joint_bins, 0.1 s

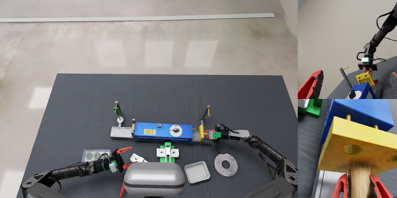R joints 17 113 -85 -127 39 65, 443 -316 116, 26 80 -53, 91 -2 41, 22. L joints 3 117 -48 48 -35 27, 281 102 276, 19 -92 35, -80 -35 -49, 67. Camera 62 -3 1261, 48 2 -88, -1 -100 -2

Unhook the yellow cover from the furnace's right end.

132 126 118 128 140 112 0 128 128 128 128 128 128 192
